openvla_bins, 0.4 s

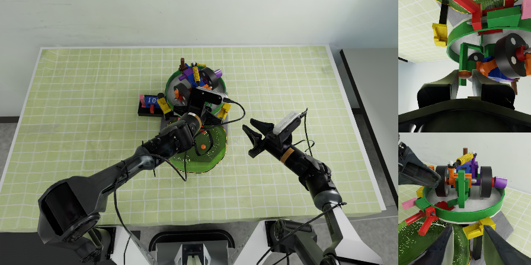R 153 -21 713, -64 -58 50, 76 -59 28, 26. L 15 -80 739, 28 -40 88, -94 -30 16, 17. Camera 868, 3 -41 -91

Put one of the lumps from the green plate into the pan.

128 128 128 128 128 128 67 119 125 157 118 112 123 0
